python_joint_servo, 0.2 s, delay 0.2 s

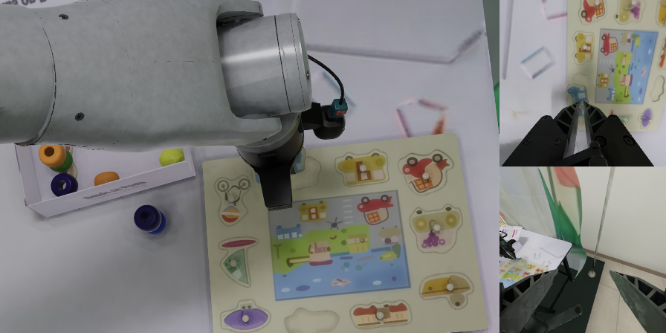R joints 11 34 -11 -120 66 33 31, 354 -396 328, 75 31 -58, 38 -92 0, 78. L joints -11 -73 51 -91 -81 40 -17, 383 87 60, 0 -1 -100, -99 -16 0, 6. Camera 154 6 858, 27 13 -95, 4 -99 -12
right.servo_j([0.190, 0.587, -0.198, -2.092, 1.159, 0.568, 0.545])
right.gripper.move(0.078)
left.servo_j([-0.197, -1.278, 0.898, -1.586, -1.411, 0.691, -0.289])
left.gripper.move(0.006)

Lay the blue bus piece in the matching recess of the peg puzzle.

left.servo_j([-0.188, -1.332, 0.927, -1.555, -1.353, 0.642, -0.337])
left.gripper.move(0.000)
